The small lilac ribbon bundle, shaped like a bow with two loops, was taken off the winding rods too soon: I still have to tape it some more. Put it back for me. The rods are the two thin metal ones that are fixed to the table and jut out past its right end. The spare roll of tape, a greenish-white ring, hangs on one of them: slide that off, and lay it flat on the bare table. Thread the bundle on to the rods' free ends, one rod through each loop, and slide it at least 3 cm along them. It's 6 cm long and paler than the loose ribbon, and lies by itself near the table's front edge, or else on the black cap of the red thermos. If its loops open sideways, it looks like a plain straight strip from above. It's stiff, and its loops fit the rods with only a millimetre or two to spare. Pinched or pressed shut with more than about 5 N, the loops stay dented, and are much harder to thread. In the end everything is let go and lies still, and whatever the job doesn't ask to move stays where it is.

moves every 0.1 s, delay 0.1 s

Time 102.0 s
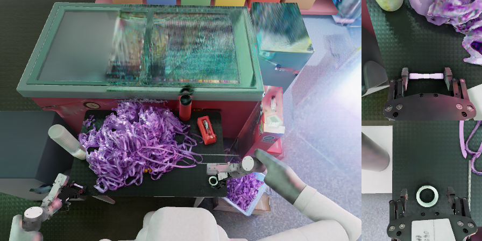C561 R540768315447585498497500600065e625687259 L375780313525572565593500464059e388705201

hold
hold
L504488500500502500500
L508476500500505500500
L514466501500509500500
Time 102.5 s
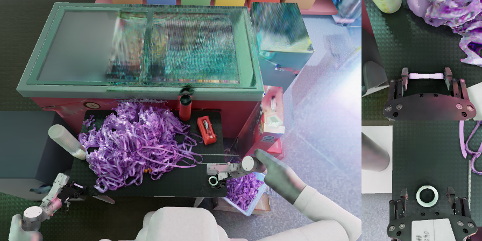C561 R540768315447585498497500600065e625687259 L377776313528572564592499461059e388703201

L519463501500512500500
L513476502500508501500
L503492501
hold
